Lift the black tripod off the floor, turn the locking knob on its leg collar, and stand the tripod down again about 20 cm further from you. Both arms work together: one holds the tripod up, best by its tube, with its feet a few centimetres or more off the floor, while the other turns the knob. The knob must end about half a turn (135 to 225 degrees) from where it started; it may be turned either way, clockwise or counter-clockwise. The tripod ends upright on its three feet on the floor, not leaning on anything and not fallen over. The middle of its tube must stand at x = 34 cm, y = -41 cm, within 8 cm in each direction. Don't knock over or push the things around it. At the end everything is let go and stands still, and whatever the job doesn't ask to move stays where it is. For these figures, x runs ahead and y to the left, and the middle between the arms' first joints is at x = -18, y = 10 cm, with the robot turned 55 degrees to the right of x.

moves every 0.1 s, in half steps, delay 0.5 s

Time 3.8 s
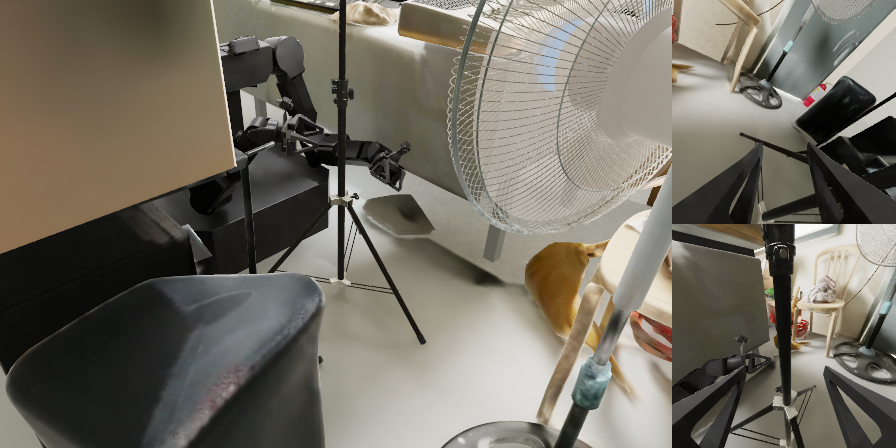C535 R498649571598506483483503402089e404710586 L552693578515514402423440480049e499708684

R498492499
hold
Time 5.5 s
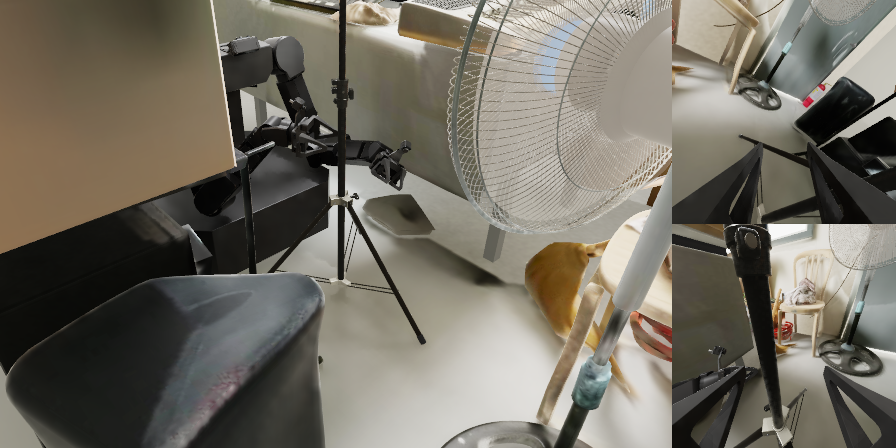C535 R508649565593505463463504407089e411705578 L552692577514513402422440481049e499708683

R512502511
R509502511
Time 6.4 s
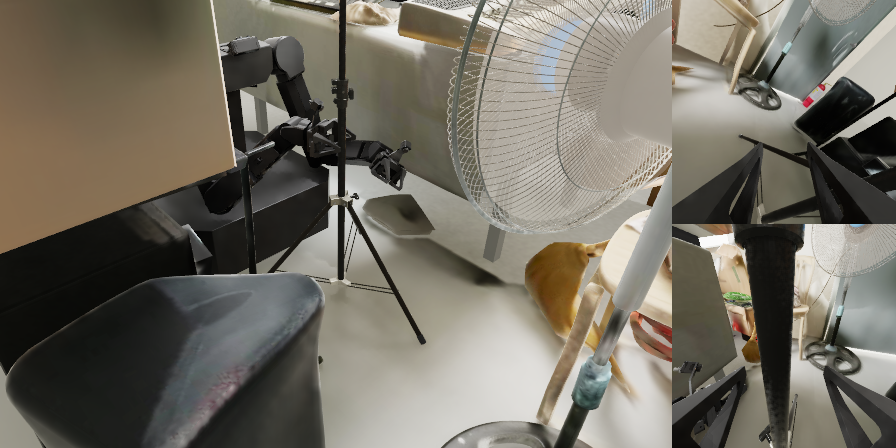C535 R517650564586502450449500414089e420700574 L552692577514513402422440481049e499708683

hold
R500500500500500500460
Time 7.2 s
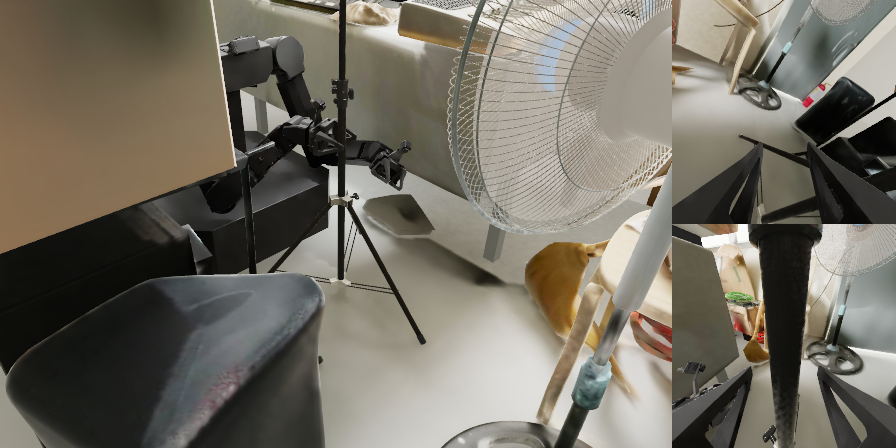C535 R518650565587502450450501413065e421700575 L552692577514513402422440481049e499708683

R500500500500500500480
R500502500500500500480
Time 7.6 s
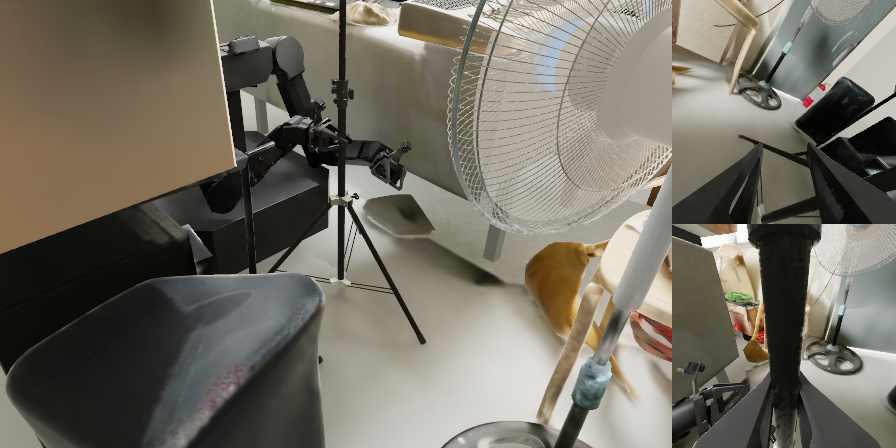C535 R518650565586502450450501414020e421700575 L552692577514513402422440481049e499708683

R501464498 L498494482497506512500
R501444496e528464459 L496488473493508517500
R504422491499494494490e530450441 L499486466494510523500
R503402485494488491490 L495484461495514528500
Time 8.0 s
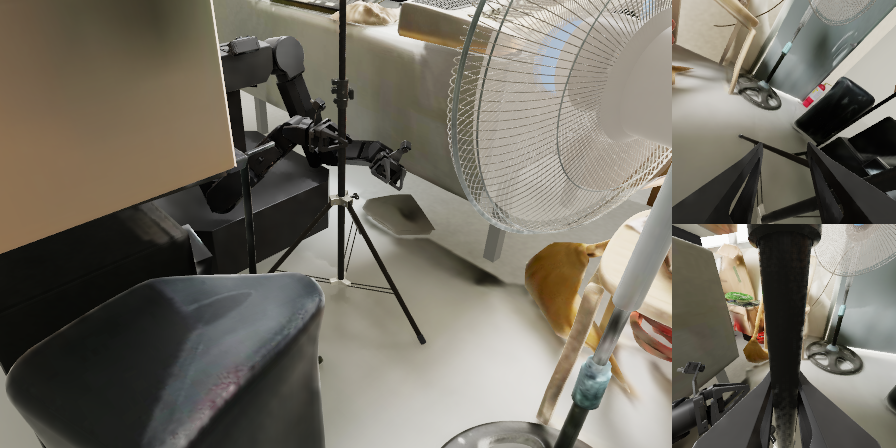C535 R518650565586502450450501414020e421700575 L552692577514513402422440481049e499708682

R496392471492488487490 L499482456495514528494
R493394457493488486490 L497480454496514531494
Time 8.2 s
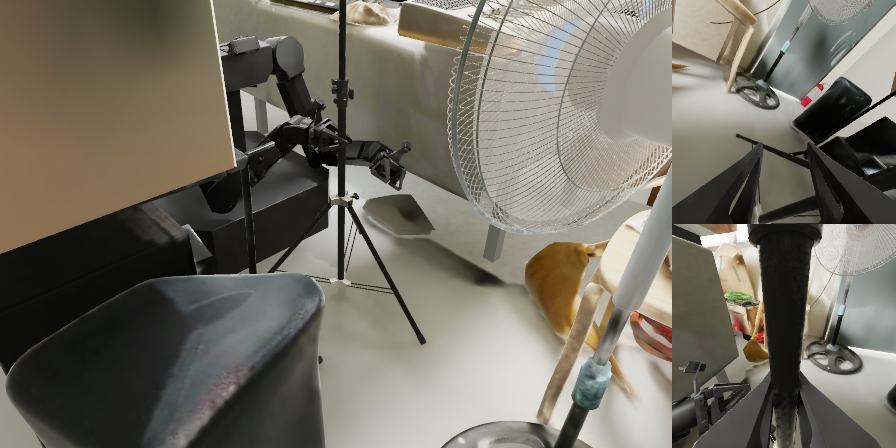C535 R518651565586504450450500414020e421699574 L551691576512512401424438484049e500708681

R495402443493486486490 L495482453498516532495
R498414436493482486490e480442422 L494482452499516531500
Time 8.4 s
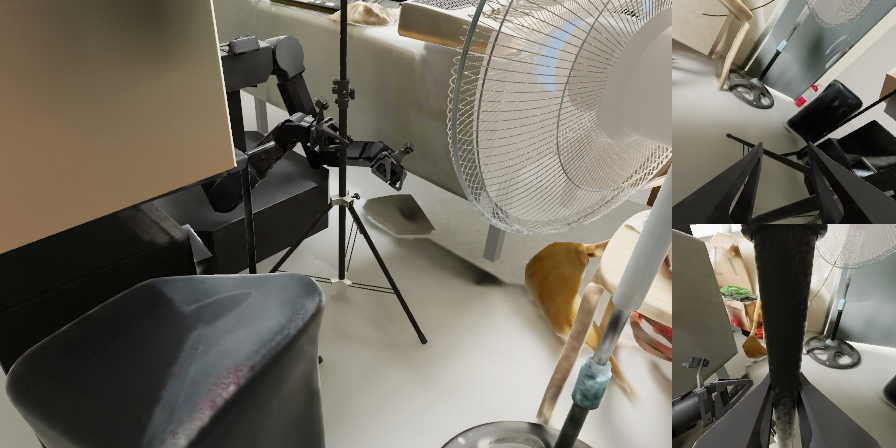C535 R520650565586509450450501413020e424697572 L551690573507510401428432488049e501707678

R501424423495480487490e472440421 L495484453500514532500
R504430416492478490490 L491484453500516532500
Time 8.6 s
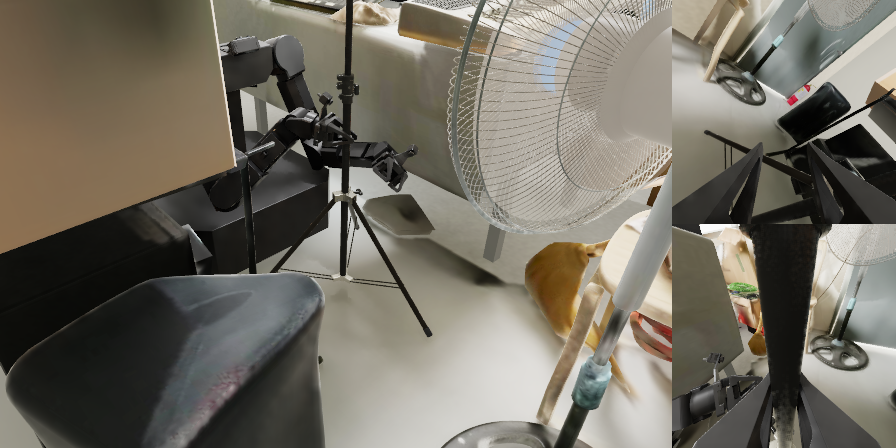C535 R522647565589512456456501410020e426693567 L550687569501508400435425493048e502706674

R507434408493478488490 L489486452502516530495
R510434403496476488490 L492488454504514529495
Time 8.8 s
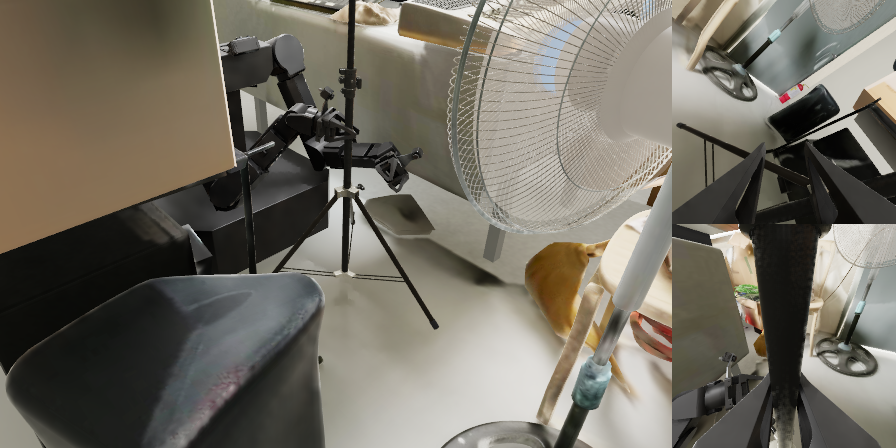C535 R524642563592512463462502407020e426689562 L550685565494507400444417498043e504705669

R511436401495476489490 L489490456504514527500
R513438398495476489490 L486492457505514525500
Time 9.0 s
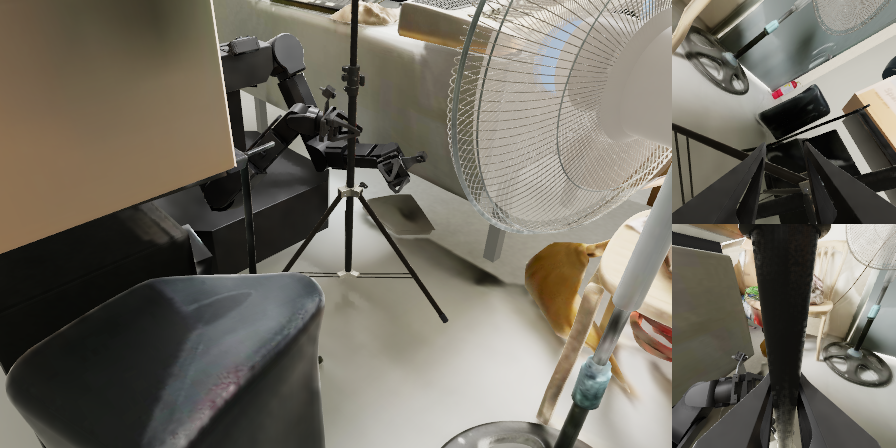C535 R526640559596511473472503404020e424685556 L549683560488505401453412501043e506703664

R513438398496476488490 L485496458506514523500
R516436395499476490490 L485496458506514523500
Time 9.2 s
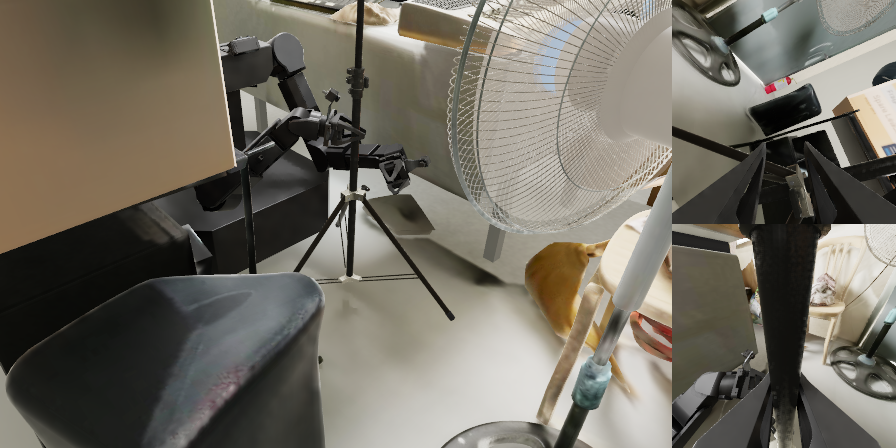C535 R528639553598512484484502401020e420681550 L548681556481503402464407504042e507701659

R513436398498478492490 L484500463505512521495
R514436404498480492490 L483502464505510518495
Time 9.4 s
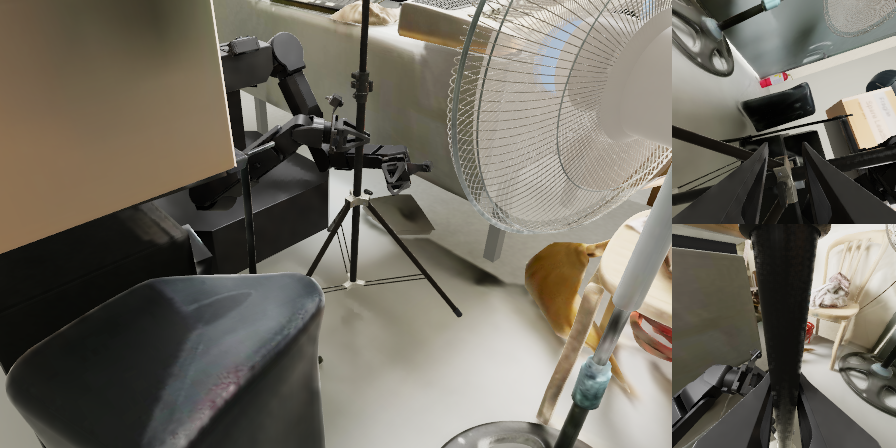C535 R531640547599512497496503400020e417676544 L547679551476502403473404504038e508699654

R513438424499484490490 L485506473506510516500
R515438435502490489490 L487504477505508511500
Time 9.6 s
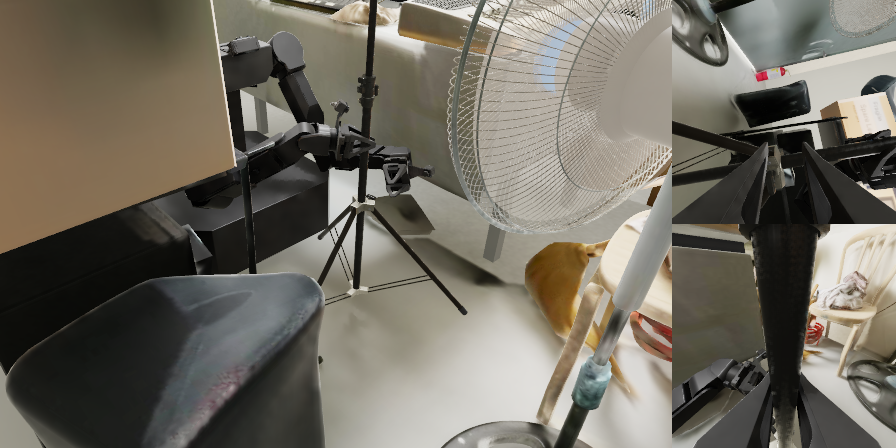C535 R534640541599512509509502400020e417669540 L546678547471501404482402504038e509697650

R514438468501490488490 L493502486503504507500
R517432490499492490490 L494504491503504507500e513492502
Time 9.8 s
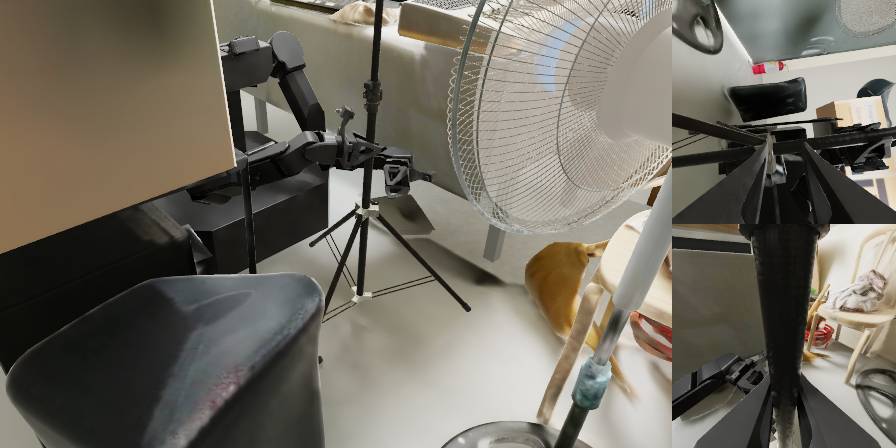C535 R536640534597512521521503402020e418662536 L545677543467501406490401503037e510695646

R509424501499494487490 L495504497e513496506
R506420502497498486490 L503508502
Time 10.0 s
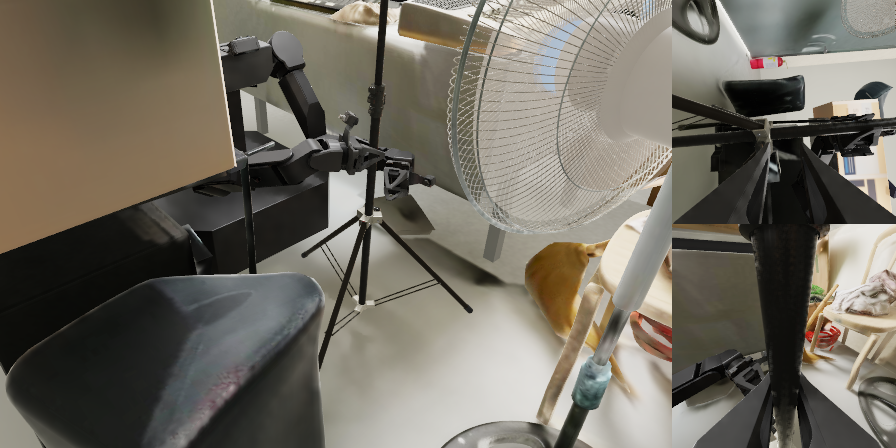C535 R537640526595512529529502404020e421653534 L543677540463500407496400502033e511693643

R501418506494498484490 L511504505
R502416508494498484490 L513504506
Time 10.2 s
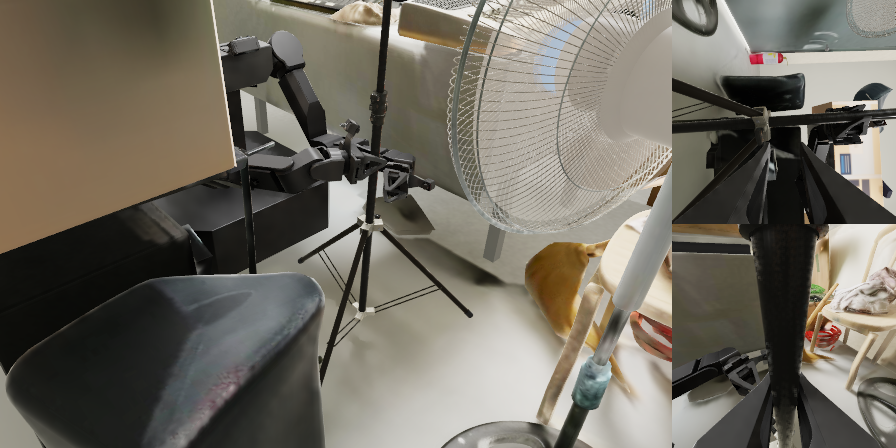C535 R537641520594513532532504405020e424646533 L542677538461500408499400501033e511692641

R502416508494498484490 L513504506
R501414510494496484490 L513504506
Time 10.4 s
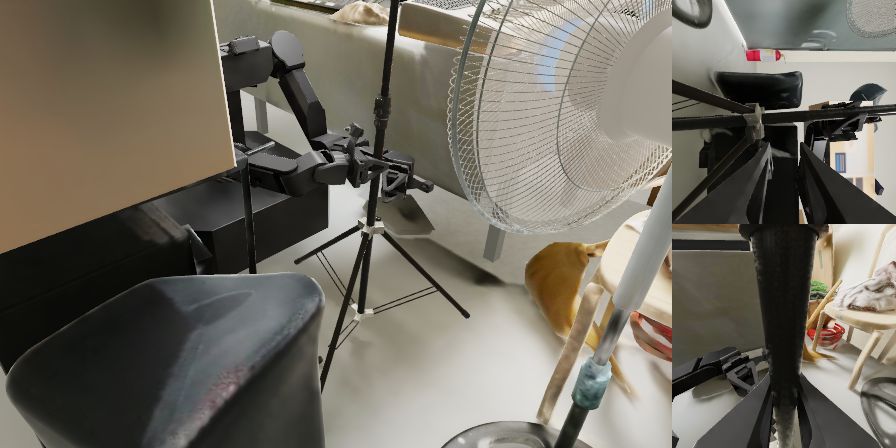C535 R538643519593514535534505406020e427643533 L540677536459498409502400501033e511691640

R499422512496496485490 L508502506
R500444507499498487490
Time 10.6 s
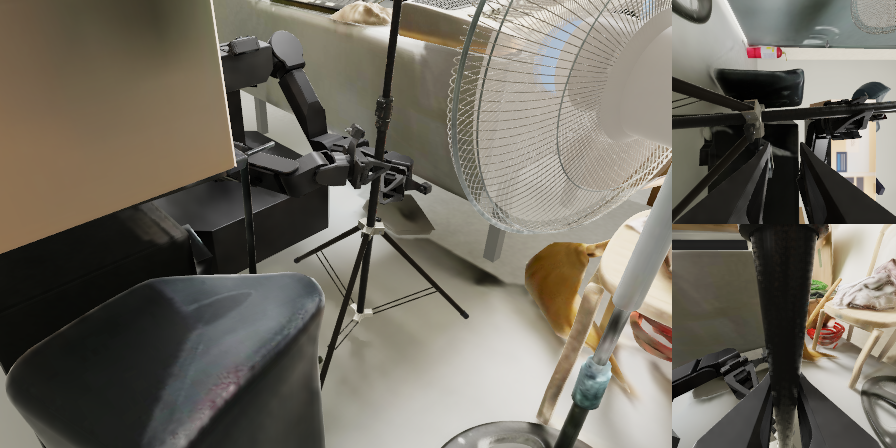C535 R539643518593514534534506406020e428642533 L539677536458498409502400501033e512691640

R498478503500498493490
R499506494
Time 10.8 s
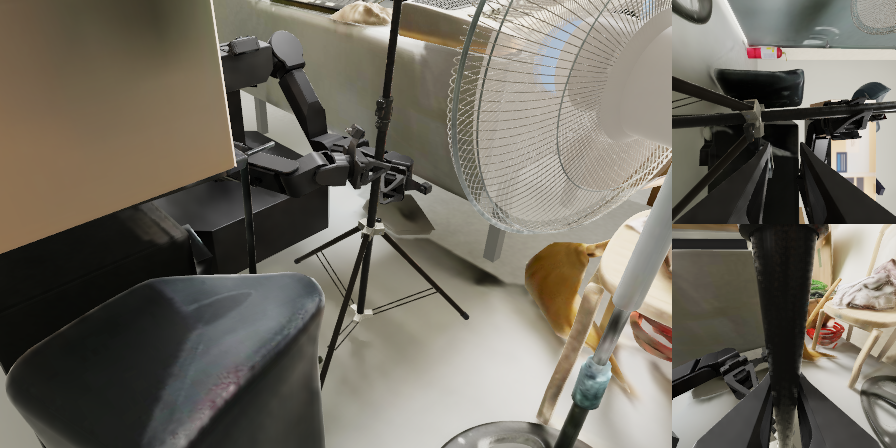C535 R539643518593514534533506406020e428642533 L539677536458499409502400501033e512691640

R500512493
R500510493
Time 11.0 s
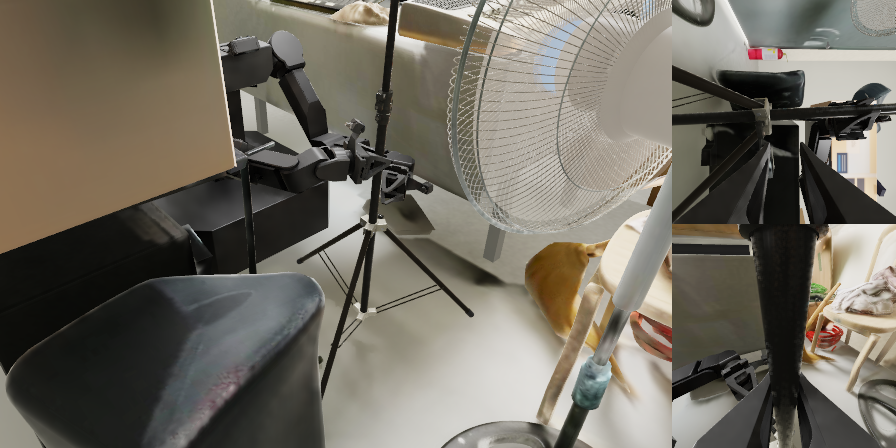C535 R539637519593512534534503406020e428640533 L540677536459499409502400500033e512691641

hold
hold
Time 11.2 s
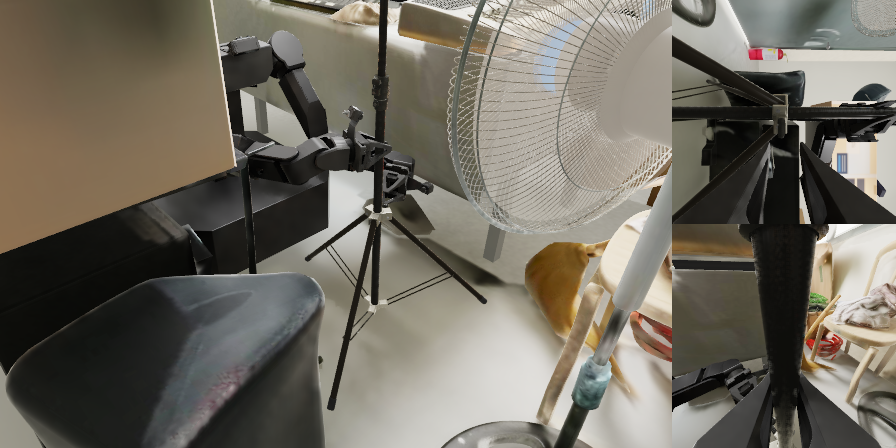C535 R539631520593507536536501407020e428639533 L540678537459499409502400500033e512691641

hold
hold
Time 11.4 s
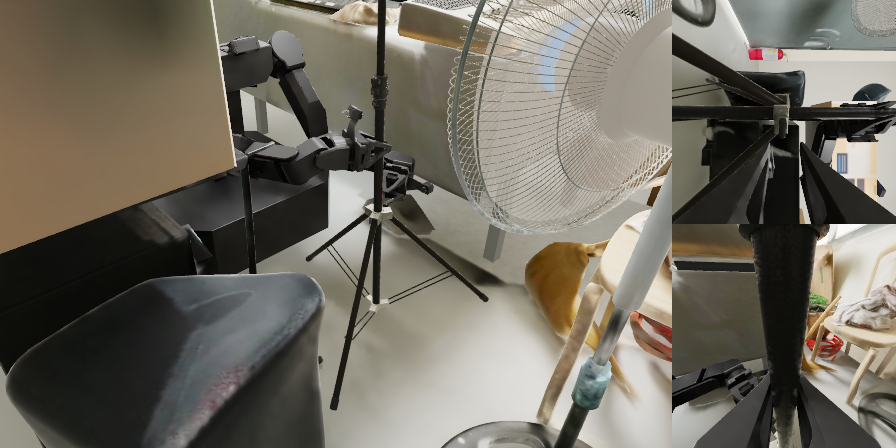C535 R539632520593507536536501407020e428639533 L540678537459499409502400500033e512691641

hold
L497504491501498498500
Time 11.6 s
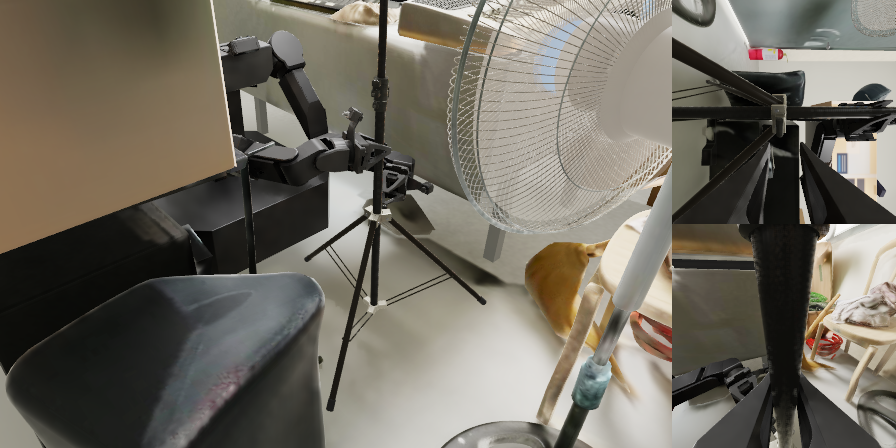C535 R539632519593508535535501406020e428639533 L540678537459499409502400500033e512691641

L495506479502496497500
L484506463502498497495
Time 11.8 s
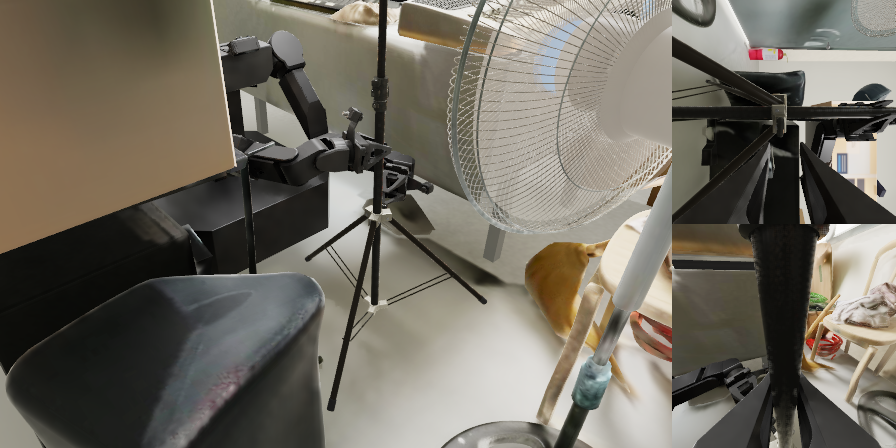C535 R539632519593508535535501406020e428639533 L540678537459499409502400500033e512691641

L476504450502500497495
L470500448
L464498449
L472502462
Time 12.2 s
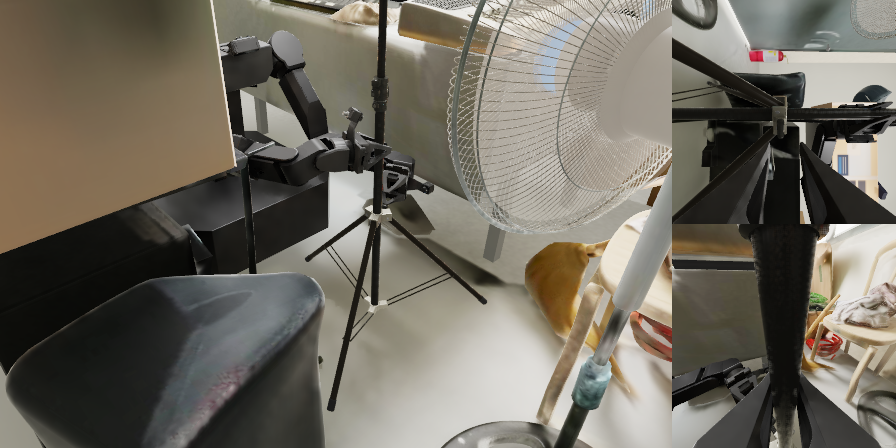C535 R539632519593508535535501406020e428639533 L541678536461500408501400499033e513691641

L479502474
L482500483
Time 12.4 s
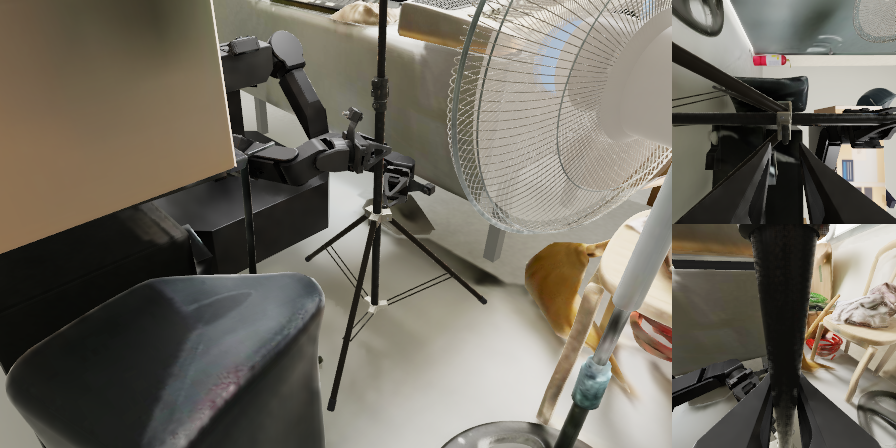C535 R539632519593508535535501406020e428639533 L542679534463503407499400497030e513690640

L483498486e502496497
L483494489e502496497
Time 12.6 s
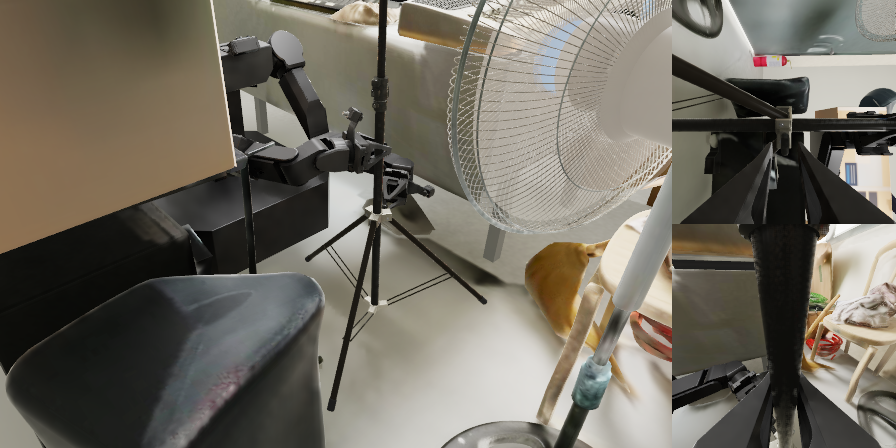C535 R539632519593508535535501406020e428639533 L540679530463503407498400498028e513688637

L488496492
L491494492
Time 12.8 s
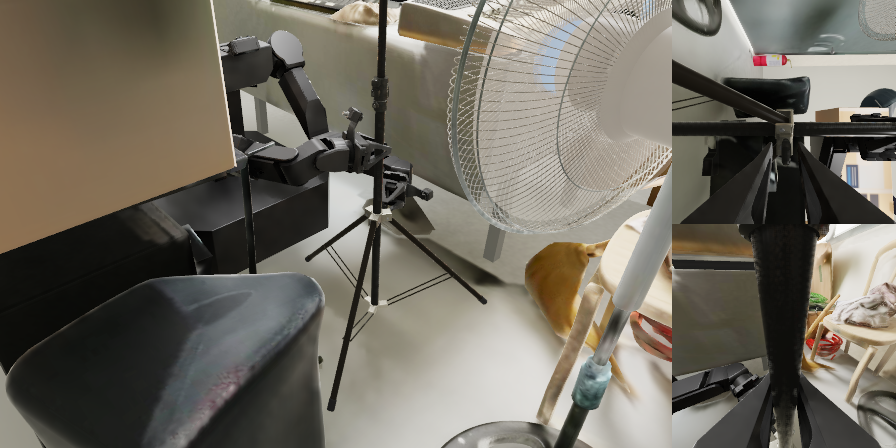C535 R539632519593508535535501406020e428639533 L539680527463503407499400497028e513687635

L493494493
L496496495
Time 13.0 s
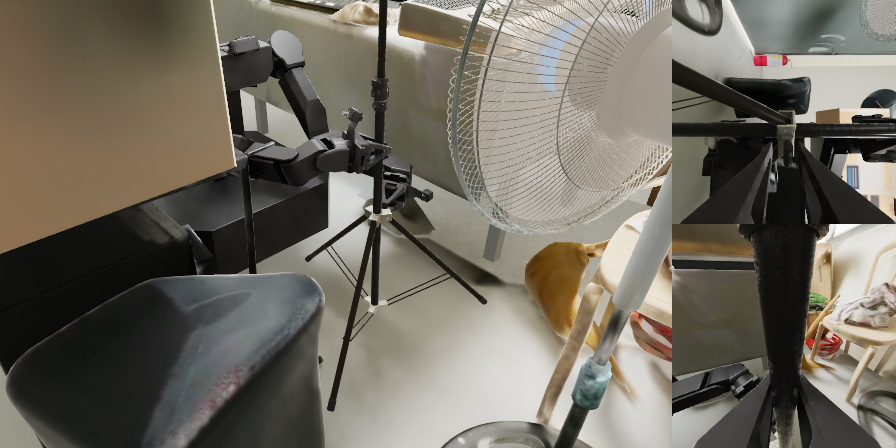C535 R539632519593508535535501406020e428639533 L539680527463503407499400497028e513687635

L497500498
hold
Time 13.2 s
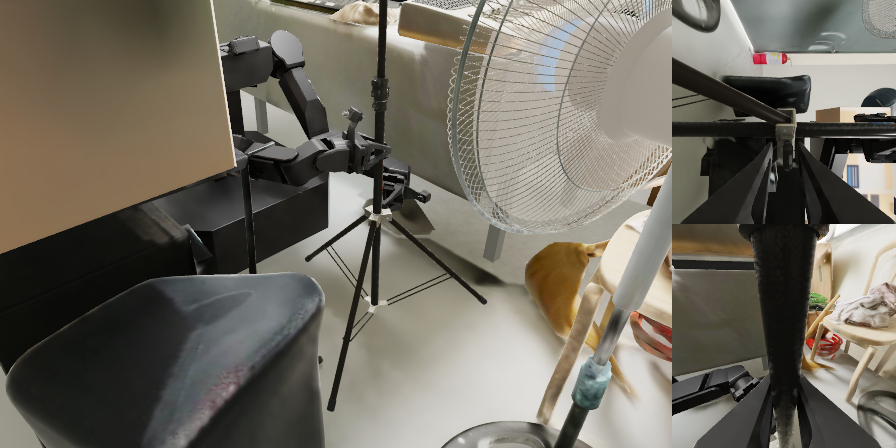C535 R539632519593508535535501406020e428639533 L537680526462503407499400497028e513687635

hold
L498500499500498500479
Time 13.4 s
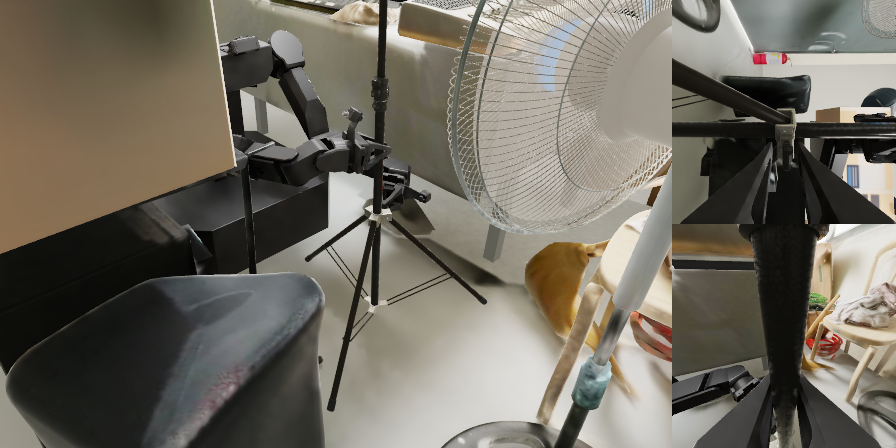C535 R539632519593508535535501406020e428639533 L538680526462503407499400497028e513687635

L498500499500498500479
L496500499500500500492
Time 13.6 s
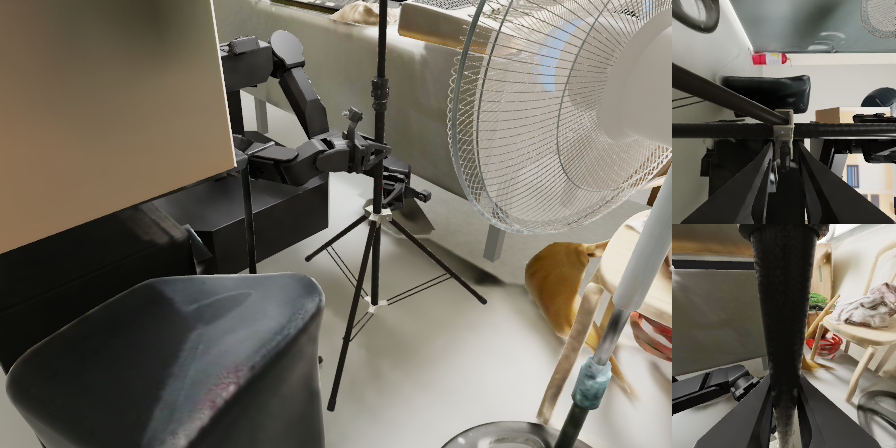C535 R539632519593508535535501406020e428639533 L538679526462503407499400498028e513686635

L496502499
L496500499
L496500499
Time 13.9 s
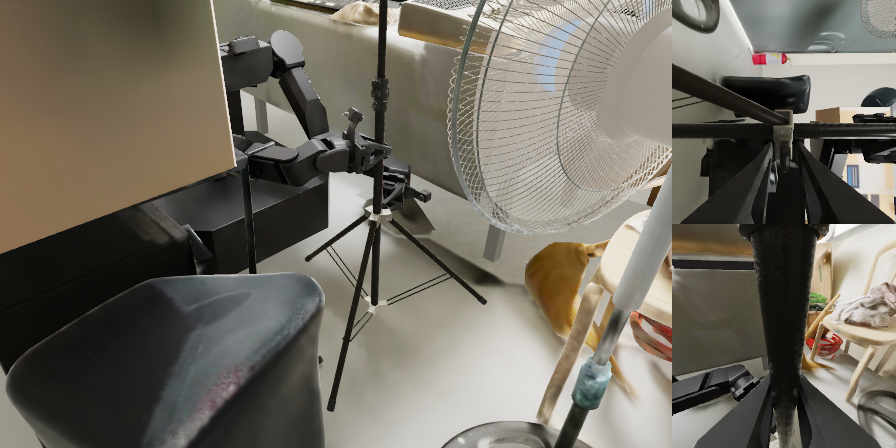C535 R539632519593508535535501406020e428639533 L538679526463503407499400497022e513686635

L496496499488502478500
L497494498480502455500
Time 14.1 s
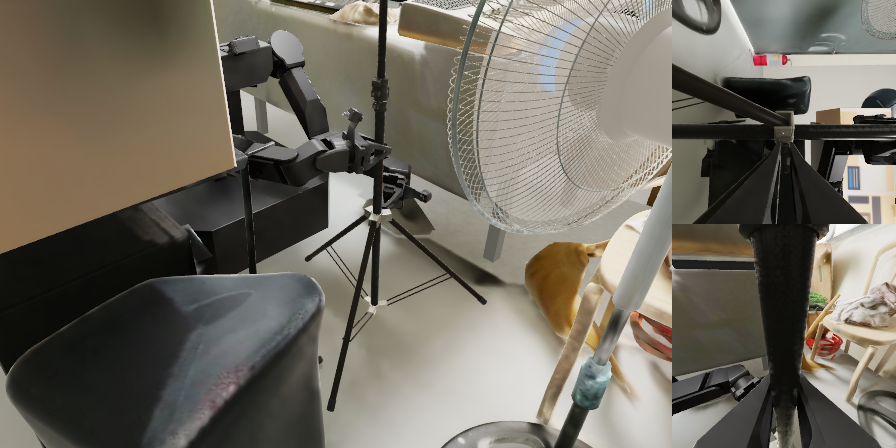C535 R539632519593508535535501406020e428639533 L538680526463503407499400497010e513686635

L497504501472504428500
L502502501464504403500
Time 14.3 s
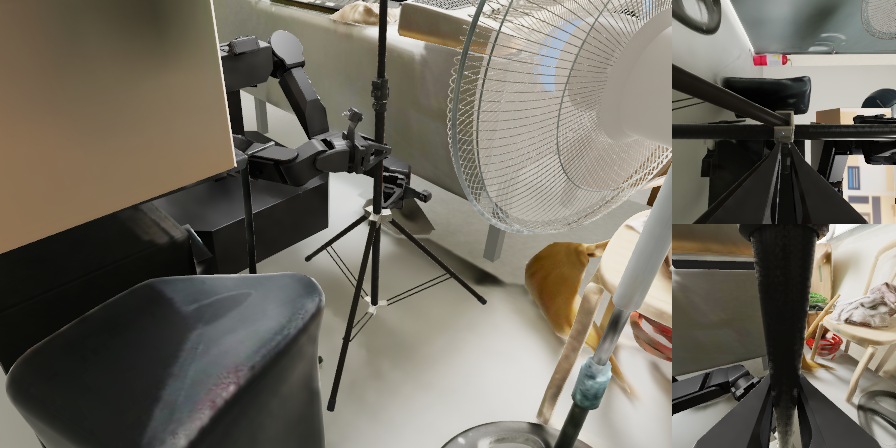C535 R539632519593508535535501406020e428639533 L538680526463503407499400497010e513686635

L506504502463502401500
L512504501465502402500
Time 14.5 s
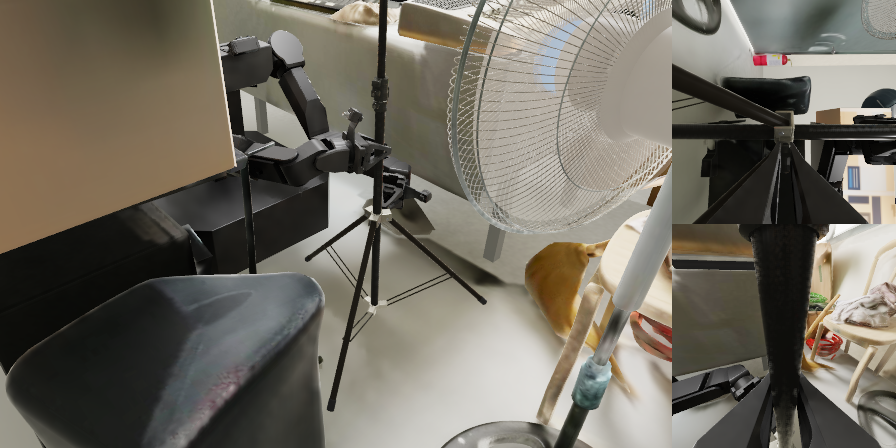C535 R539632519593507535535501406020e428639533 L538680526463503407495400499010e513686635

L515504503465502402500
L518500502465502402500
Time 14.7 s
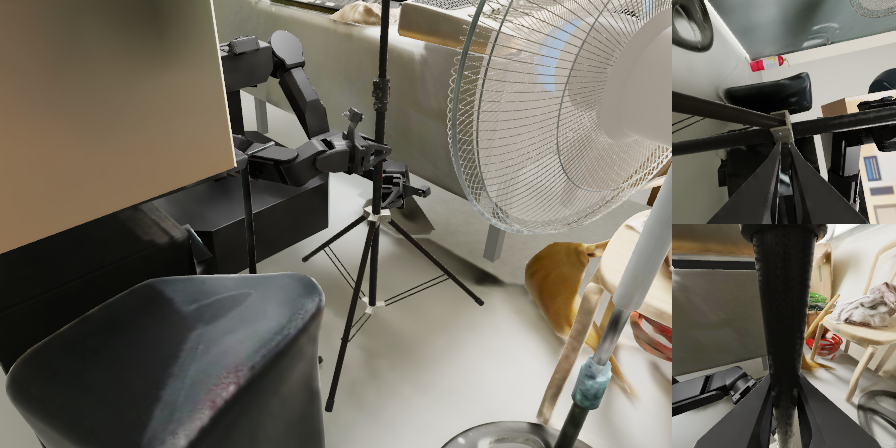C535 R539632519593508535535501406020e428639533 L537679525464501407474404509010e514686636

R499496504 L517496504464502403500
R499496504 L514492505462502399500
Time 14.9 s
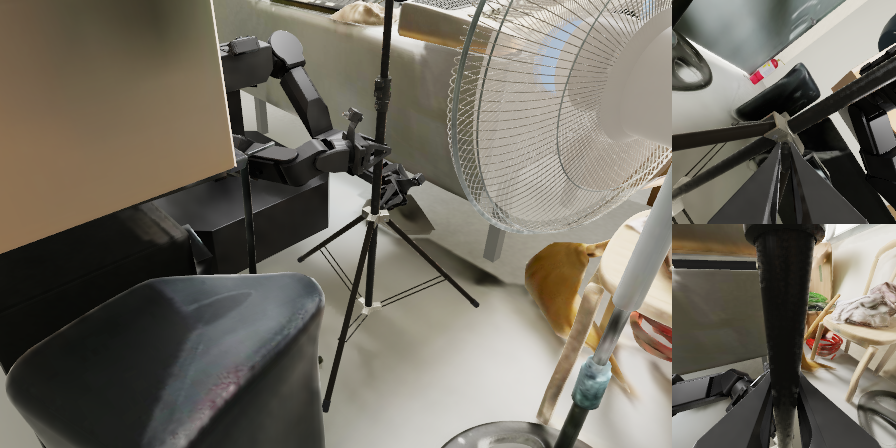C535 R539632519593508535535501406020e428639533 L536679525463501407440423523010e518684637

R500494507 L517492507460500398500
R501494510 L516490508460500398500
